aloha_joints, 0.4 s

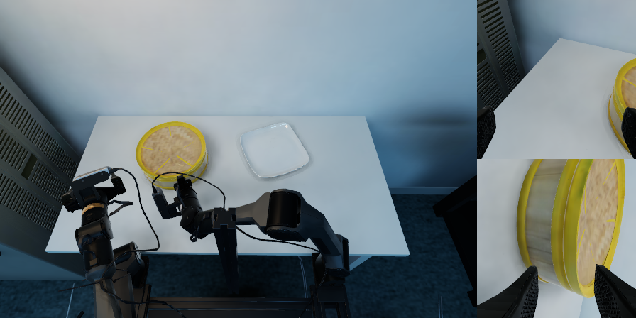R joints 80 120 -76 -82 48 27, 239 155 112, 79 33 -52, 49 18 85, 43. L joints 25 24 -17 0 21 1, 193 384 229, 82 41 -39, 43 -90 -6, 99. Camera -194 -36 920, 55 1 -83, -1 -100 -1
[0.442, 0.421, -0.304, -0.004, 0.367, 0.015, 1.00, 1.397, 2.088, -1.334, -1.429, 0.832, 0.474, 0.44]

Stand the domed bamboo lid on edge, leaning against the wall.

[0.442, 0.421, -0.304, -0.004, 0.367, 0.015, 1.00, 1.384, 2.127, -1.371, -1.457, 0.839, 0.472, 0.43]
